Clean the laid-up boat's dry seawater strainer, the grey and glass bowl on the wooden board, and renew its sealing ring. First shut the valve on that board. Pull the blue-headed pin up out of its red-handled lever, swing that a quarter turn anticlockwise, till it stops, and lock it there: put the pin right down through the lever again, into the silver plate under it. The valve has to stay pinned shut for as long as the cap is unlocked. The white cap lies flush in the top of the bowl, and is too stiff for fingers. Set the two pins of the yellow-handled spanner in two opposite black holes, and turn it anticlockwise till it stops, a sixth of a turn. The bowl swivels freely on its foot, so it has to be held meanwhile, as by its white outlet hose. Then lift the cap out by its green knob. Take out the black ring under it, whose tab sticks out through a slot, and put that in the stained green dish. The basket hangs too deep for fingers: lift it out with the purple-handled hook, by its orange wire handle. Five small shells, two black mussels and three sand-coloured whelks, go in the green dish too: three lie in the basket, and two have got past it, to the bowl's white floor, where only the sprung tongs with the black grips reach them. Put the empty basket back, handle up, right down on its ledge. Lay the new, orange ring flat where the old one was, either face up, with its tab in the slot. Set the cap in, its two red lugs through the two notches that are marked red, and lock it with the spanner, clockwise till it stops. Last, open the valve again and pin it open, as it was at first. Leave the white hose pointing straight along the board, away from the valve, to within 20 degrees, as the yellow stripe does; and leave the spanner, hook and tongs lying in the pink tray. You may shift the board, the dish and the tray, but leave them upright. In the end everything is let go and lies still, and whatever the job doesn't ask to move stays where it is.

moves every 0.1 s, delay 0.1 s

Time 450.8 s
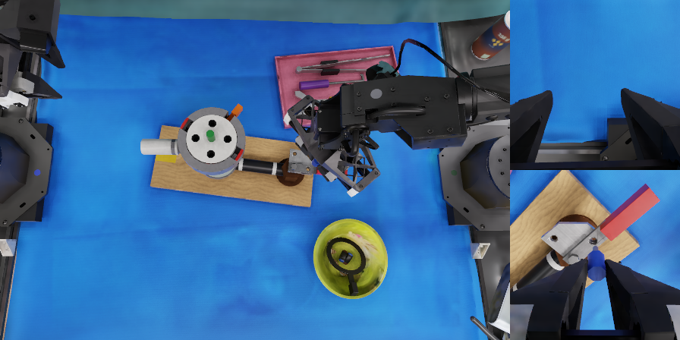C578 R532639284502600499564498423012 L429629313526597499502499400047

R497506499
R499505501
R499504503
R499502504
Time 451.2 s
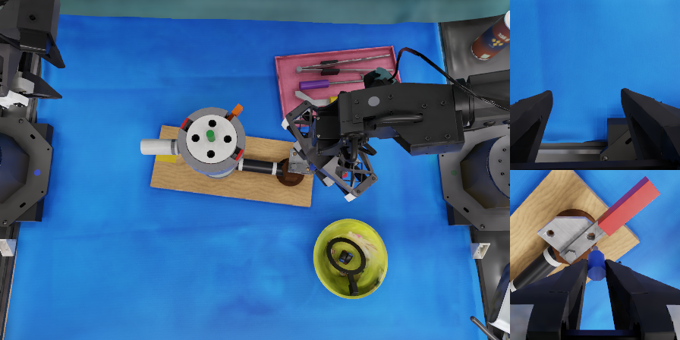C578 R531640283501600499564499423012 L429629313526597499502499400047

R499502504
R499502504
R499502504
R499501504
R499500504
R499500503
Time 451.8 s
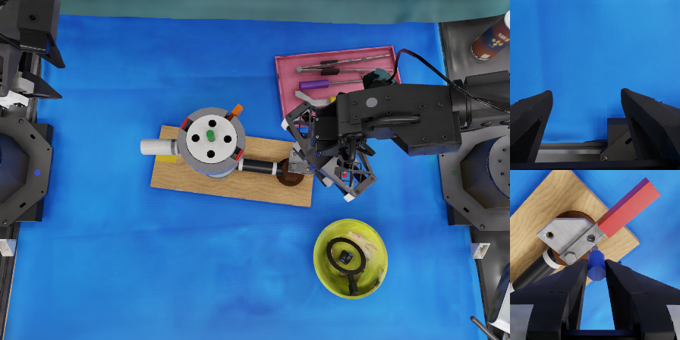C578 R531641283502600500563499423012 L429629313526597499502499400047

R499500502
R500499502
R499499502
R499499501
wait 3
R499502500
R499504500
R499506500
R500507500
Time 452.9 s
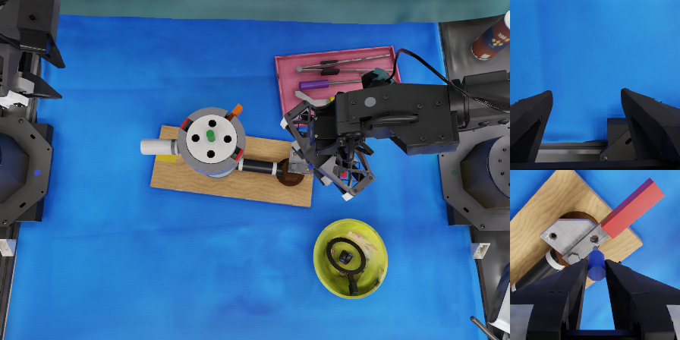C578 R531642283501600500563499422012 L429629313526597499502499400047

R502508500
R503508500
R503509500
R503509500
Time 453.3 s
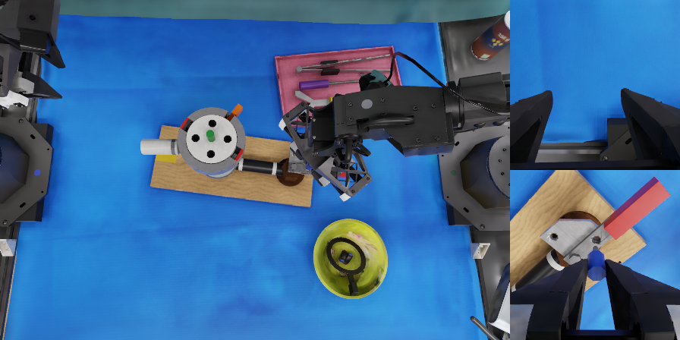C578 R530643283501600500563500422012 L429629313526597499502499400047

R503509500
R503508500
R503507500
R503505500
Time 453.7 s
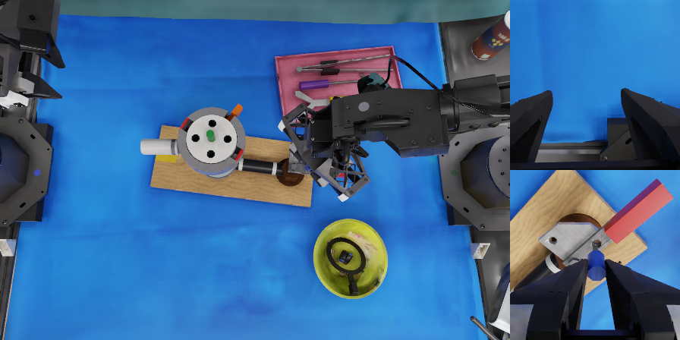C578 R530645283501600500563500422012 L429629313526597499502499400047

R502504500
R503504500
R502505500
R501503499
hold
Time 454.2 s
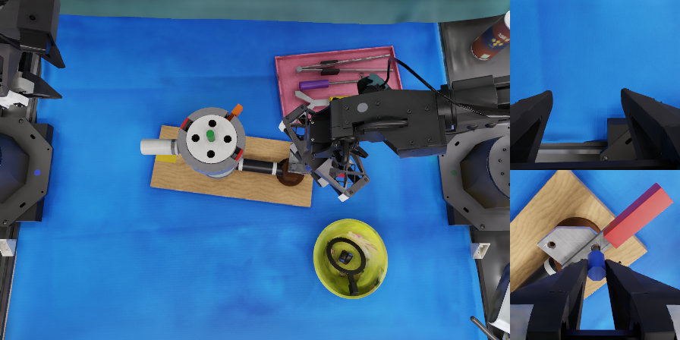C578 R531646283501600500563499422012 L429629313526597499502499400047

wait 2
R501502500
R500506500
R500508499
R500509500
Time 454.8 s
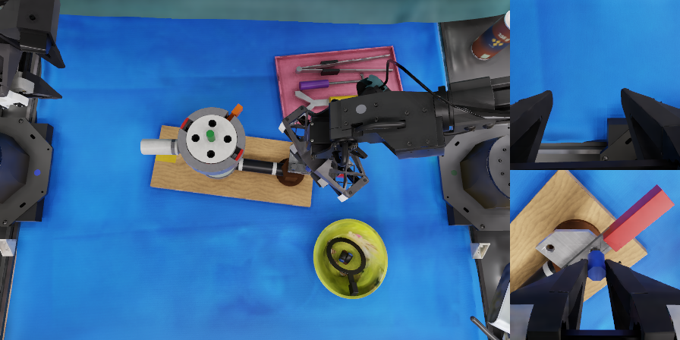C578 R531647283501600500563499422012 L429629313526597499502499400047

R500506500
R500503499
hold
hold
